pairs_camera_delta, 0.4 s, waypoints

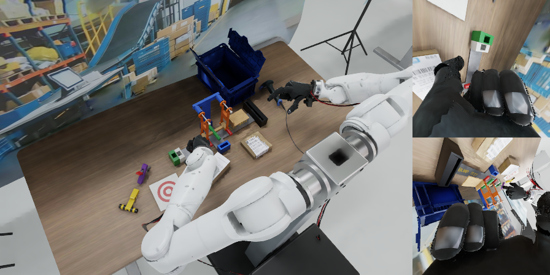R 314 -130 1237, -61 79 1, 76 59 -29, 74, tips -45 -97 194, -37 -195 194, -19 -128 102, 4 -122 105, 16 -120 95. L -50 71 1226, -31 47 82, 3 -86 50, 37, tips -23 110 195, -23 162 198, -21 118 118, -1 114 120, 10 115 110. Camera 1187, 0 -53 -85

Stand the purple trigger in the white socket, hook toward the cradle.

R: position x=+29 y=+3 z=-13 rotation rx=-5.7 ry=-6.6 rz=+1.6 grip=-1 | L: position x=-81 y=+15 z=-17 rotation rx=+2.1 ry=-8.7 rz=-23.4 grip=+3 thumb thumb_x=+1 thumb_y=+1 thumb_z=+0 index index_x=+1 index_y=-1 index_z=+0 ring ring_x=+0 ring_y=+0 ring_z=+0 little little_x=+0 little_y=+0 little_z=+0
